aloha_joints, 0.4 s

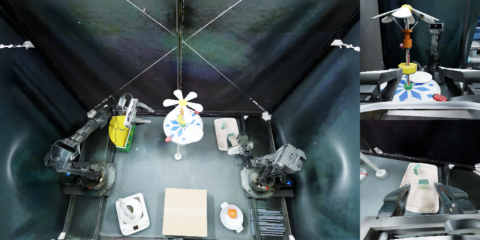R joints -36 -3 82 42 -58 -8, 245 -336 68, 88 24 -41, 27 -96 2, 64. L joints 68 -7 28 -99 79 112, 244 139 353, -18 -98 8, -98 18 1, 54. Camera -204 -2 1250, 43 0 -90, 1 -100 1
[1.186, -0.116, 0.488, -1.732, 1.385, 1.957, 0.81, -0.636, -0.049, 1.437, 0.737, -1.010, -0.140, 0.95]

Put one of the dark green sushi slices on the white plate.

[1.186, -0.116, 0.488, -1.732, 1.385, 1.957, 0.82, -0.749, 0.187, 1.418, 0.567, -1.179, -0.019, 0.95]
